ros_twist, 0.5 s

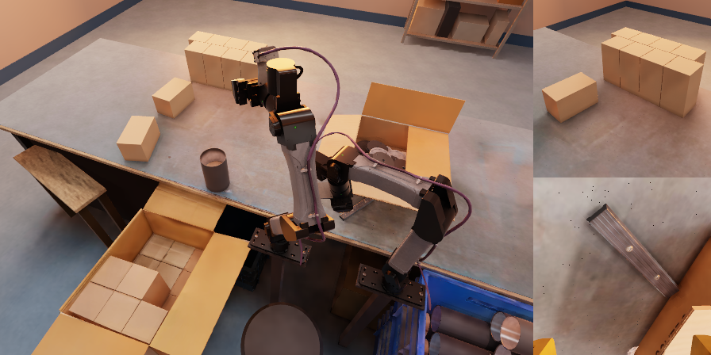R 153 35 167, 37 -16 -92, 88 37 29, 50. L 158 328 534, 74 65 -15, 66 -75 0, 92. Camera -488 50 975, 60 23 -77, 36 -93 0

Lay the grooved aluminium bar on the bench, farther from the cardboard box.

right_twist: {linear: {x: 0.004, y: -0.001, z: -0.041}, angular: {x: -0.12, y: 0.07, z: 0.23}}
right_gripper: {position: 0.050}
left_twist: {linear: {x: 0.000, y: 0.000, z: 0.000}, angular: {x: 0.00, y: 0.00, z: 0.00}}
left_gripper: {position: 0.093}
